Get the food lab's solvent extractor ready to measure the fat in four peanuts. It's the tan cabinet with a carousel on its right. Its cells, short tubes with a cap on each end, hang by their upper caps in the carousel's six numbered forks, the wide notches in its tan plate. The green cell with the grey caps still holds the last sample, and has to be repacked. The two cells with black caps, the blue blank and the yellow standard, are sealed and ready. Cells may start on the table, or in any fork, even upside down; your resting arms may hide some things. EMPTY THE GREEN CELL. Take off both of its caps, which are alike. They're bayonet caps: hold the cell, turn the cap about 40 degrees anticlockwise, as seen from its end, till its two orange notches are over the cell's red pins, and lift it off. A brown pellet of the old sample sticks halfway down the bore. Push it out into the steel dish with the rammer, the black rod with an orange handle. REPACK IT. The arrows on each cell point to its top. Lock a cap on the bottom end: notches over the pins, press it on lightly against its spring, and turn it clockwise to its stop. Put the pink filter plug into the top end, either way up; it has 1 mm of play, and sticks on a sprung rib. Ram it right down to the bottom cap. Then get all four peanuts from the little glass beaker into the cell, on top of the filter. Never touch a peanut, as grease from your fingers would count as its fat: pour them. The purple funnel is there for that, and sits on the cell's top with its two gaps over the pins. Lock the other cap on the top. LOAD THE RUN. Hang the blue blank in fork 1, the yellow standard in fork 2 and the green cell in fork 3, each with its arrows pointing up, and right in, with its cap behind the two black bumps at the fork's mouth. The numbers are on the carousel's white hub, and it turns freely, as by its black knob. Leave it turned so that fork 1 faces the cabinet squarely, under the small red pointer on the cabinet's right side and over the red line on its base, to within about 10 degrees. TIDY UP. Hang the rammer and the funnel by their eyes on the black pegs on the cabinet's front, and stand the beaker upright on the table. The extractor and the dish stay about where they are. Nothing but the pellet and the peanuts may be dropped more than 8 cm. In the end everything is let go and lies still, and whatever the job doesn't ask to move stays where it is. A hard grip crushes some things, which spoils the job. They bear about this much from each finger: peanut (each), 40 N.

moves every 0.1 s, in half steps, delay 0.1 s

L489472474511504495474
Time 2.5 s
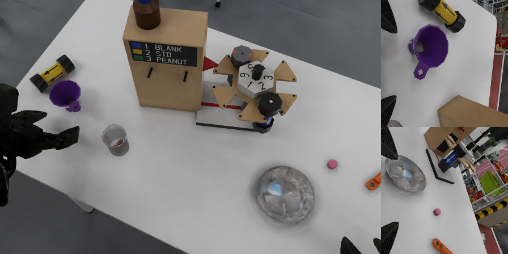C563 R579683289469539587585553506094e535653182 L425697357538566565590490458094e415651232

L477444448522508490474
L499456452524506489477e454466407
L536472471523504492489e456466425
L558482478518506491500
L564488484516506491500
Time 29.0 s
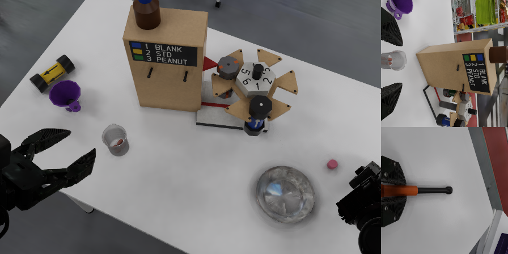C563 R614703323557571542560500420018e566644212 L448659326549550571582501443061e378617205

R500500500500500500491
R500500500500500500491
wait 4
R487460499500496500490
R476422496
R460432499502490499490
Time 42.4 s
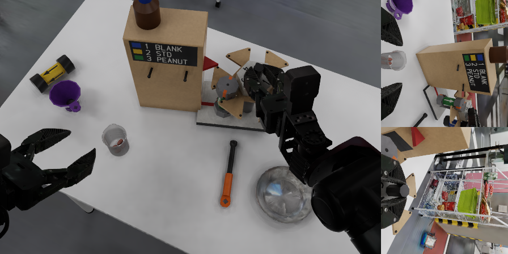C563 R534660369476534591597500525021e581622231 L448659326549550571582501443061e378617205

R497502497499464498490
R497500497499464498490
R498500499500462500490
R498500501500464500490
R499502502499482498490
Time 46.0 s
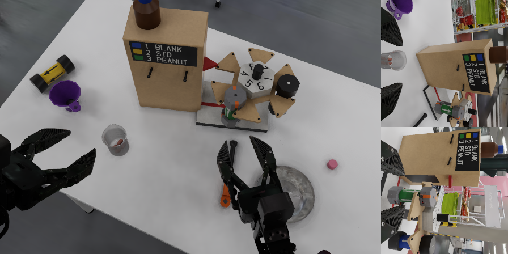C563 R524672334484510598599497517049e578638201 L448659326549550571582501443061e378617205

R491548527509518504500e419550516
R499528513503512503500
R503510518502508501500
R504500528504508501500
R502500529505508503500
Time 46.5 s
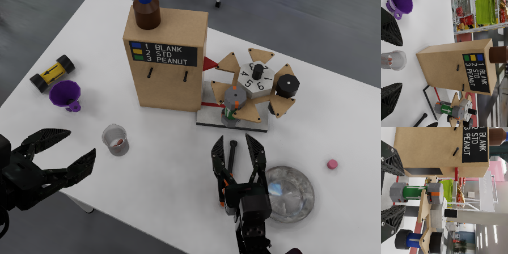C563 R522678340494505600600498506049e566645204 L448659326549550571582501443061e378617205

R502498522504508501500
R503500518504506501500
R500498516
R502500514502504499500
R502496514502506499500
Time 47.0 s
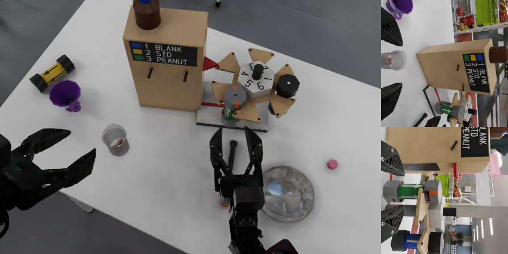C563 R523678345498502600600499502049e560647209 L448659326549550571582501443061e378617205

R500496515504504501500
R503498512
R504500505
hold
hold
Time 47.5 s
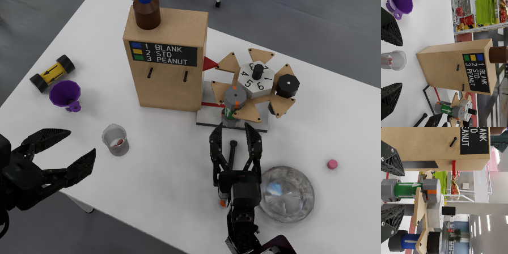C563 R523678346500500600600499500049e557647211 L448659326549550571582501443061e378617205

hold
R500496521
R499496535
R500496537500502500500
R503500524
R501502520
R503502518
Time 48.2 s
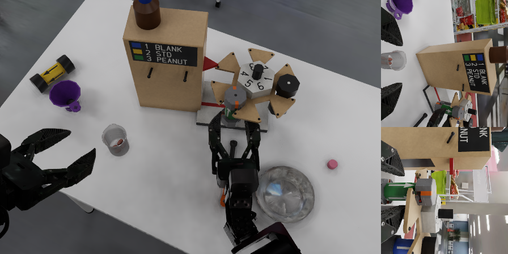C563 R523678354501500600600499499049e555647216 L448659326549550571582501443061e378617205

R501500518
R502500516
R502500514
R502500514
R500500515
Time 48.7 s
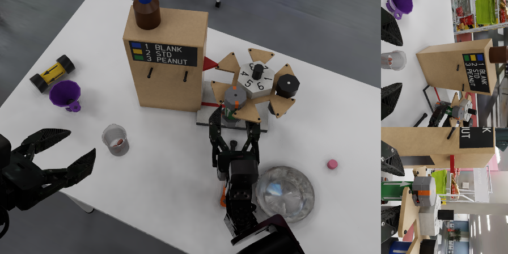C563 R523678357501500600600499499049e553647219 L448659326549550571582501443061e378617205

R503500510e503492518
R501498504501502502471e506494513
R500500500500500500471
R499504498500500500477
R502504499499500498489
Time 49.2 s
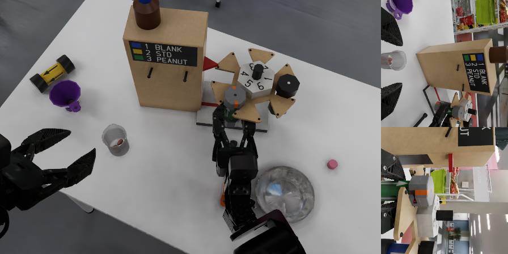C563 R523677359501500600600500499032e553646222 L448659326549550571582501443061e378617205

R500504500499500498489
R500502500500500500489
hold
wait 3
R508498492 L531500498499514496500
R519496485 L563498495500528494500
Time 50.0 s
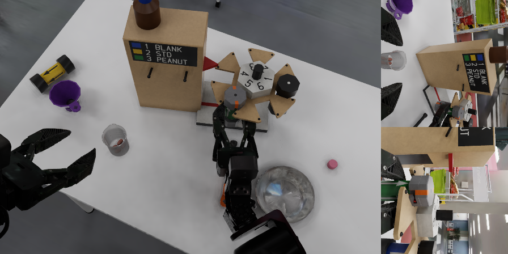C563 R523677358501500600600500499032e554646221 L450659326552550569580500440061e377617208

R515496488 L548496499501520498500
R520496488 L547498497501520498500
R527496486 L563496495501528496500
R526496489 L553496498501524498500
R529496492 L555496497501524498500
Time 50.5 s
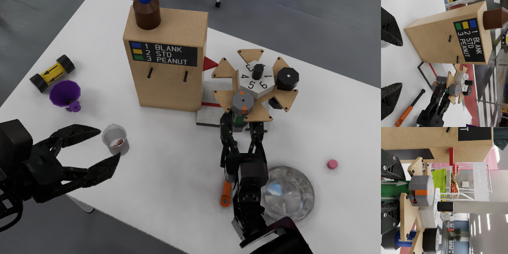C563 R527677355501500600600500499032e558646218 L463658325566548558566498425061e373620218

R533496493 L569498494501528496500
R531496493 L555498495501524496500
R531496498 L555496495501524496500e489506565
R533496499 L567496494501528496500
R534496501 L555496497503524495500
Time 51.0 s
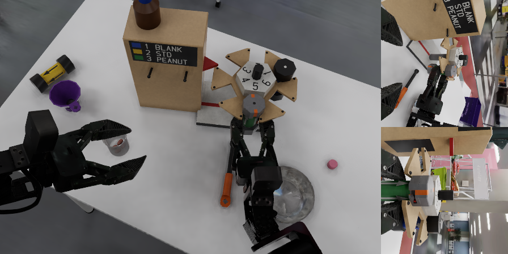C563 R534677354500500600600500500032e561645216 L480658323580544540546497411061e370623235

R535496505 L555498497502524493500
R536496509 L567500494502528493500
R536496509 L555498495503522495500
R534496511 L555496495502524493500
R533496514 L567496494504528491500
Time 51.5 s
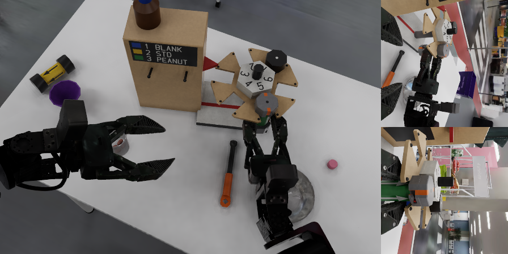C563 R540677355501500600600500499032e563644216 L494657321590538522525496403061e373626251

R531496514 L552498500505522495500
R528496517 L553500496504522493500
R527496522 L565496495504528491500e548532553
R524496520 L555498495502522493500
R523496523 L556494499504522493500
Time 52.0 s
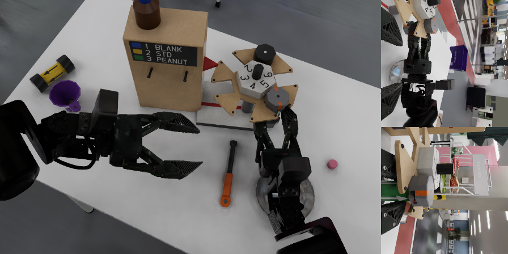C563 R547677359501500600600500499032e563643219 L509656321595531503503499400061e381631264

R523496529 L567498494504528491500
R518496522 L548498499502518493500
R512492522 L517498502
R512488528
R533488514
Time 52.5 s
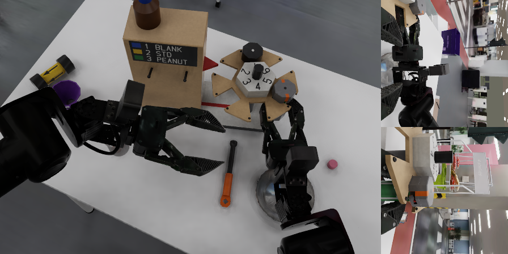C563 R551677365501500600600500499032e563642223 L517655320596527491491500400061e389635271

R550488494
R566488484
R568490483
R543492461502492499490
R525490439502482499490
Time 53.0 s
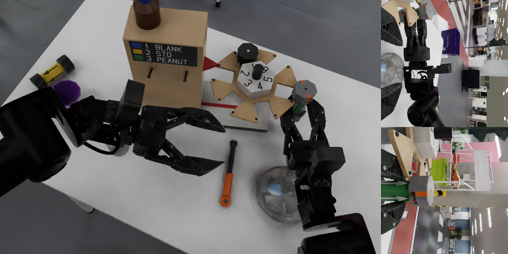C563 R563676360499501600600500501032e568640219 L517655320596527491491500400061e389635271

R514492453502486499490
R488490458502484499490
R461484449502476501490
R467488449502478499490
R457486458502478499490e511500464
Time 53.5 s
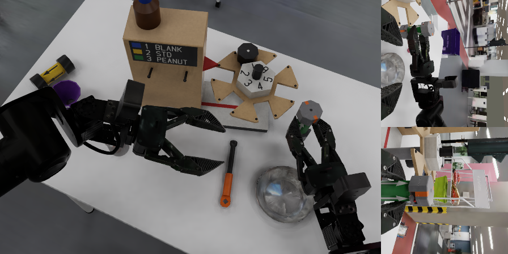C563 R560677346481501598598499519032e576638209 L517655320596527491491500400061e389635271

R442482462502476501490e506500467
R442484464502478501490
R442484464502478499490
R436484462502476499490
R438484463502478499490
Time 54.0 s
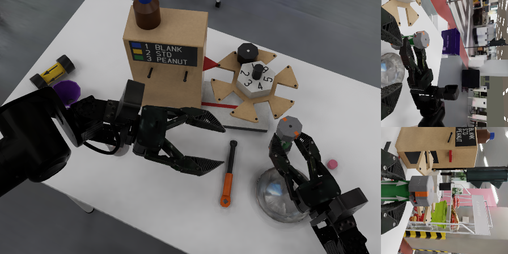C563 R544674336461501592592500539032e579637202 L517655320596527491491500400061e389635271

R438486463500478500490
R440486465500476500490
R448486469502480501490
R466488480502488501490e495504491
R468486482502488501490
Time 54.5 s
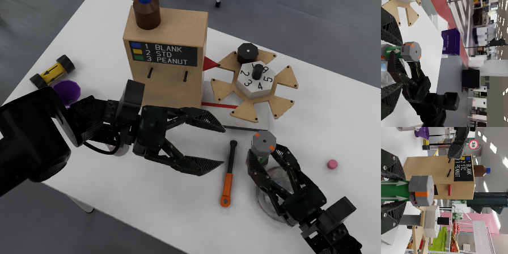C563 R531673328446501584584500554032e581636200 L517655320596527491491500400061e389635271

R473486485502490499490
R476486488502492499490
R480490489502492499490
R481492491502492499490
R486490494502494499490
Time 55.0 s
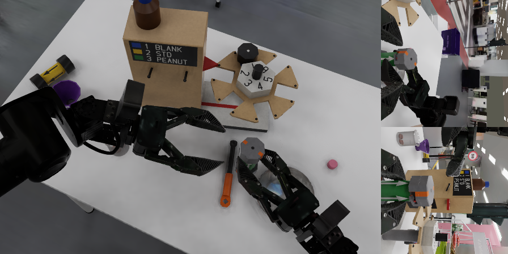C563 R525673324440501580580500560032e581636198 L517655320596527491491500400061e389635271

R488488495
R488490495502496501490
R486492494502494501490
R488490495
R494488500
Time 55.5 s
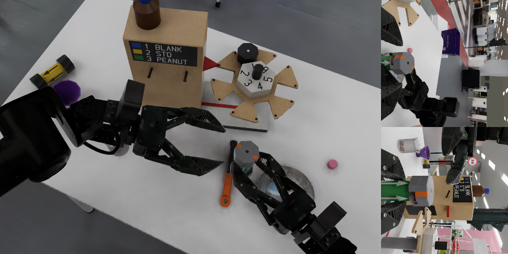C563 R523672323437501578578501563032e581636198 L517655320596527491491500400061e389635271

R496490501
R501492502
R501492502
R499492502
R499494502
R500496500
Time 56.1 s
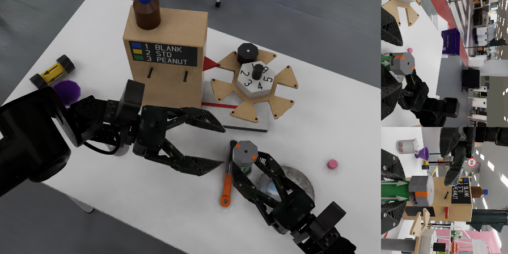C563 R522671323437501577577500563032e581636198 L517655320596527491491500400061e389635271

hold
hold
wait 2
L520516499
L535530499501500502500
L538530496
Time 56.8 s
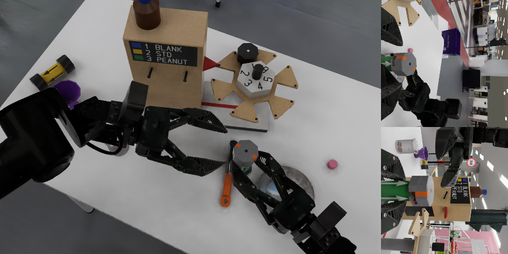C563 R522671323437500577577500563032e581636198 L521658320596528491491501400061e391637272

L529520498
L525514499
L525508499
L522506498
L518504499
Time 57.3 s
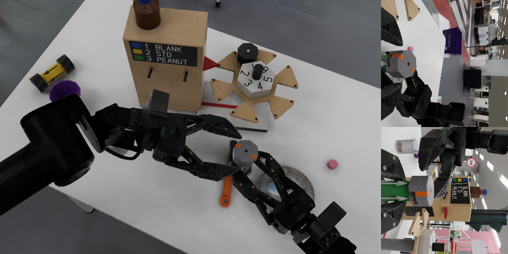C563 R522671323437500577577500563032e581636198 L527662319596528491490501400061e396640273

L515506500
L513504501
L515504500
L515504500
L510504499
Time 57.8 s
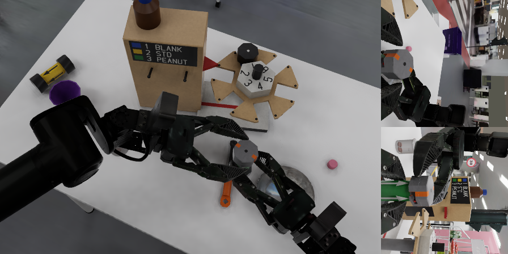C563 R522671323437500577577500563032e581636198 L530663319596528491490500400062e399641273

L504502501501500502473
L502500501501500502473
L502498499500500500479
L500500500500500500487
L500500500500500500487
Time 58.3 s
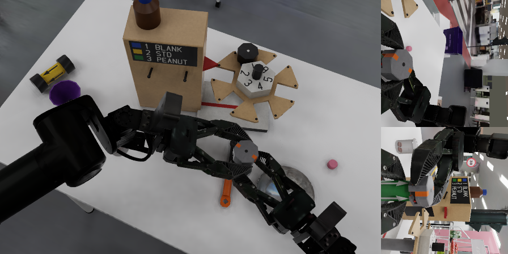C563 R522671323437500577577500563032e581636197 L531663319595529491490500400048e399641272

L500500500500500500487
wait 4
R501500502500512500490 L501500502500488500490
R503500503500526500490 L501500504500474500490
R502502499498532501490 L498502501500468500490
R501500498498532501490 L498500499500466500490
R502498499500532500490 L498500499499468498490
R502498499500530500490 L498500499499470498490
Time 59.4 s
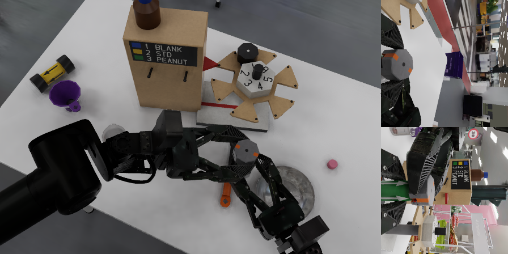C563 R524671324461501592592499539032e579637192 L531663320594528518518501402048e398644264

R500500500499518502490 L498502499498482501490
hold
L500490500500500500488
L500482500500500500488
L502476499500500500488
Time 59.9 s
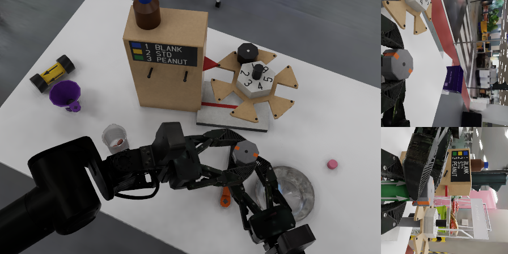C563 R524671323467501595595501533032e577639190 L530662320592529525526501403047e398645259

L502482499
L502484499
L502486499
L501484502
L499484502
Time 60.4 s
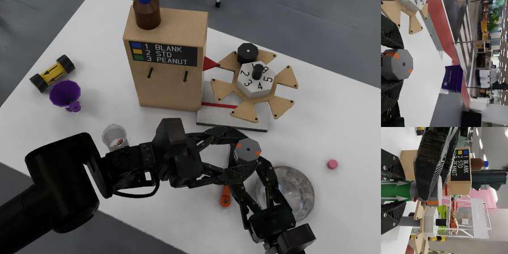C563 R524671324468501595595501532032e577639190 L531659320592529525526501403047e398645259

L499484502e505504496
L499490504e505504495
L501494502
hold
hold
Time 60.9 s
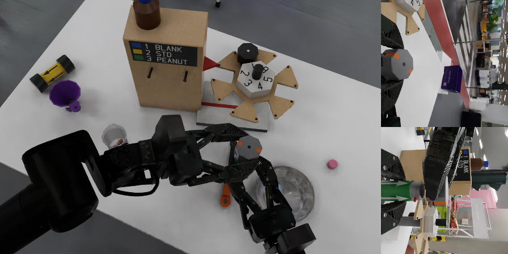C563 R524671324468501595595501532032e577639190 L531657320592529525526501403046e398645258

L471500514500492500490
L443500528500484500490
L438502530498484501490
L438504530499482502490
L432508533501480502490
L432512531501480502490
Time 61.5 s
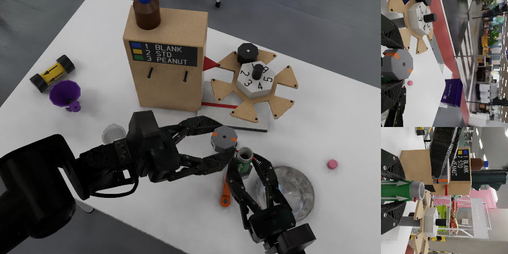C563 R524671324468501595595501532032e577639190 L516657327588530538540501408046e393644251

L456508520501486502490
L468528513500484500490e501502460
L467550515500478500490e510506445
L463570514496476501490
L479570506498478501490
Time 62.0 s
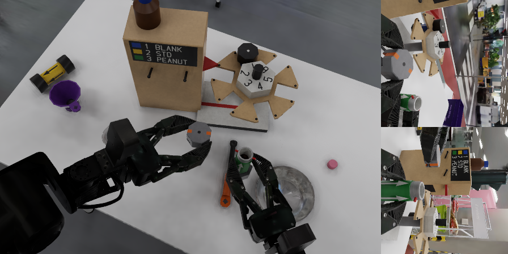C563 R524671324468501595595501532032e577639190 L506666333579530553555501417046e392643240

L494576500498480501490
L502580493496484499490
L501554496498490501490
L501554496498488501490
L500562500500484500490
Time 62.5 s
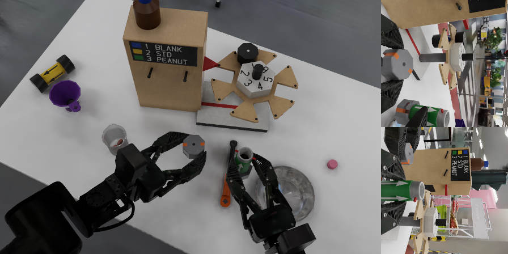C563 R524671324468501595595501532032e577639190 L504681333571530564567502426046e397645233

L503576495498484501490
L501552498498490501490
L503542497498494501490
L501536502500494500490e504504515
L501540498e500504521
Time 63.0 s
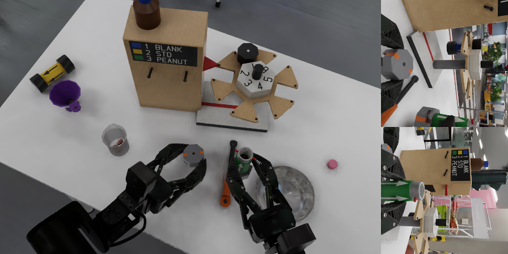C563 R524671324468501595595501532032e577639190 L504695333564531571574501433046e403647230

L502532499500498500490
L502518499
L502514499
L501512502e493500521
L502516499e492500523
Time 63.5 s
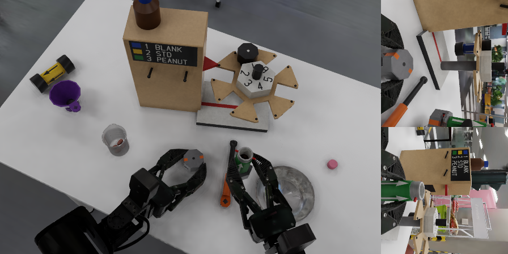C563 R524671324468501595595501532032e577639190 L504700333563531571575500434046e403648232

L502514501
L502514499
L500512500
L502510499
L504506499
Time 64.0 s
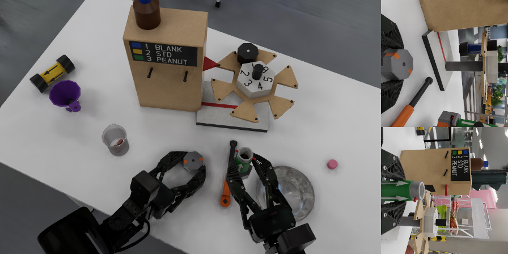C563 R524671324468501595595501532032e577639190 L504704333563531571575501434046e402648235

L502502499e495500512
Le494498510
hold
hold
L502502499500500500519
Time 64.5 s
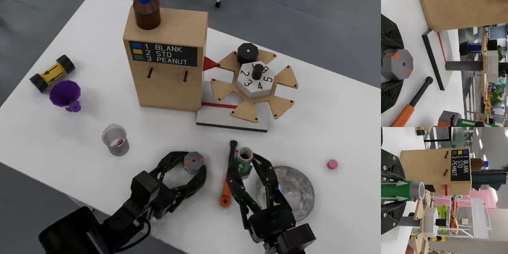C563 R524671324468501595595501532032e577639190 L504704333563531571575501433046e402648236

L500502500500500500519
L500500500500500500516
L500498500500500500507
L500500500
hold
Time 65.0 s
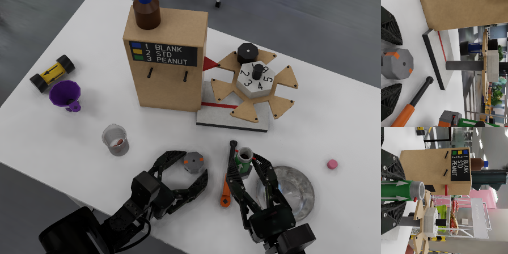C563 R524671324468501595595501532032e577639190 L504704333563531571575501433064e400647235

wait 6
L479474477
L458448453
L482442449500514500500
L515440456500528500500
L538440471501534498500
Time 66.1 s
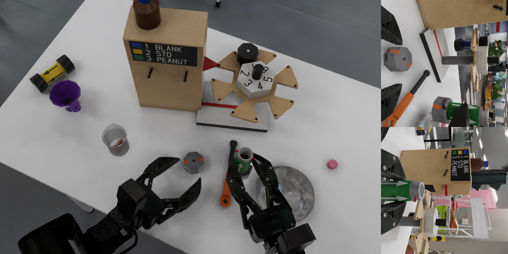C563 R524671324468501595595501532032e577639190 L502693323570531564568500426064e392643234

L548448478501536498500
L553450483501536498500
L553450483503536497500e501502548
L552454484502534499500e506504546
L547456489502532499500
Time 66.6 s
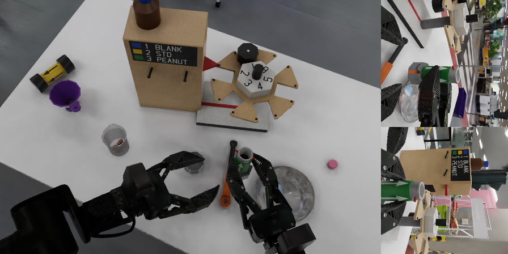C563 R524671324468501595595501532032e577639190 L515682317587530538540499408064e388641244

L528468496503518497500
L508490500
L501502496
hold
hold
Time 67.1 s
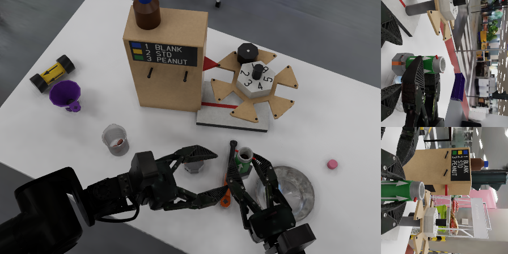C563 R524671324468501595595501532032e577639190 L519678317591528532533500406064e390642250

L518514503
L532524510498500501500
L534522509
L523514508
L521508507
L521504507
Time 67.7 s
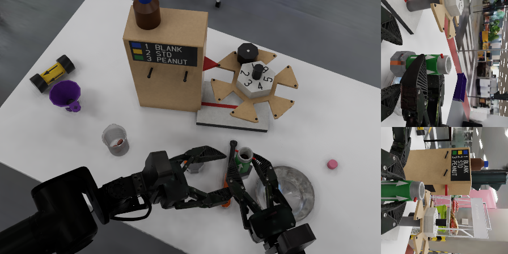C563 R524671324468501595595501532032e577639190 L525683319590529532533500406064e395645251

L520502505
L516504504
L514504505
L514504505
L515502502
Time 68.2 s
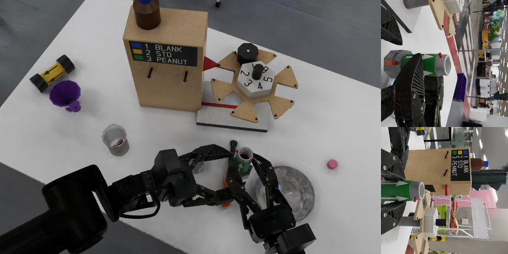C563 R524671324468501595595501532032e577639190 L528684320590529532533500406064e399647253

L513502503
L507500502500502500470
L502500501500502500470
L501500502500500500476
L500500500500500500489
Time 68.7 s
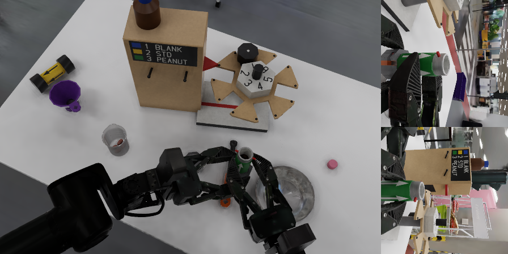C563 R524671324468501595595501532032e577638191 L530684321591529531532500405046e400647255

L500500500500500500489
L500500500500500500489
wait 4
R498500499502486499490 L501500498500514500490
R496500499502472499490 L501500498500526500490
R498496501502468499490 L504496499500532500490
R498498499500468500490 L503498497500534500490
R498498499500468500490 L501498498500534500490
